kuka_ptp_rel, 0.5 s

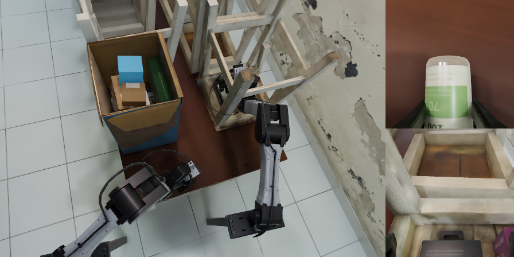R joints -11 158 102 31 -18 -8, 660 -392 150, 91 13 -40, 14 -99 0, 97. L joints -59 150 68 29 5 6, 236 -118 24, 23 -56 -80, -92 -39 0, 35. Camera 61 13 1082, 35 -17 -92, -19 -97 11

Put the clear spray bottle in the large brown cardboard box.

R: PTP_REL {A1 0.01, A2 -0.22, A3 -0.22, A4 0.00, A5 0.01, A6 0.00}
R: GRIP(98.2)
L: PTP_REL {A1 0.01, A2 -7.29, A3 -3.02, A4 -4.78, A5 -0.27, A6 0.21}
L: GRIP(30.1)
